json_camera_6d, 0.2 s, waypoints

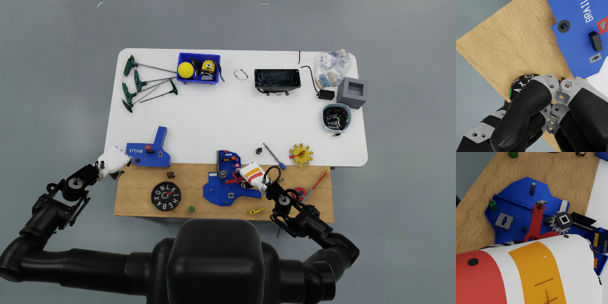R 45 118 1253, -64 34 69, -35 -93 14, 20, tips -40 129 184, -44 173 202, -46 125 145, -65 132 133, -87 137 128. L -391 64 1149, 17 39 90, 53 -81 25, 21, tips 36 109 196, 39 166 208, 41 119 149, 61 124 139, 84 127 136. Camera 1306, 0 -29 -96
{"right": {"position": [0.045, 0.118, 1.253], "rotation": [-0.689, 0.153, -0.709, -0.350, -0.926, 0.140], "gripper": 0.020, "thumb": [-0.040, 0.129, 0.184], "index": [-0.044, 0.173, 0.202], "middle": [-0.046, 0.125, 0.145], "ring": [-0.065, 0.132, 0.133], "little": [-0.087, 0.137, 0.128]}, "left": {"position": [-0.391, 0.064, 1.149], "rotation": [-0.827, -0.440, 0.349, 0.535, -0.808, 0.249], "gripper": 0.021, "thumb": [0.036, 0.109, 0.196], "index": [0.039, 0.166, 0.208], "middle": [0.041, 0.119, 0.149], "ring": [0.061, 0.124, 0.139], "little": [0.084, 0.127, 0.136]}}

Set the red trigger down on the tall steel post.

{"right": {"position": [0.046, 0.120, 1.258], "rotation": [-0.690, 0.155, -0.707, -0.355, -0.924, 0.144], "gripper": 0.000, "thumb": [-0.040, 0.129, 0.184], "index": [-0.044, 0.173, 0.202], "middle": [-0.046, 0.125, 0.145], "ring": [-0.065, 0.132, 0.133], "little": [-0.087, 0.137, 0.128]}, "left": {"position": [-0.390, 0.064, 1.149], "rotation": [-0.828, -0.440, 0.348, 0.535, -0.807, 0.249], "gripper": 0.027, "thumb": [0.036, 0.109, 0.196], "index": [0.039, 0.165, 0.208], "middle": [0.041, 0.119, 0.149], "ring": [0.061, 0.124, 0.139], "little": [0.084, 0.127, 0.136]}}
